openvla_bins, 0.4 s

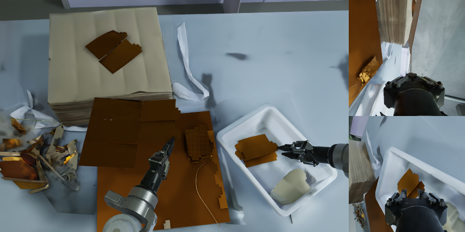R 360 116 1041, -56 1 83, 64 64 43, 31. L -6 70 902, 38 -72 58, -10 -66 -75, 2. Camera 1027, 0 -50 -87

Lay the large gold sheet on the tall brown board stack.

139 117 92 128 128 128 79 128 128 128 128 128 128 0
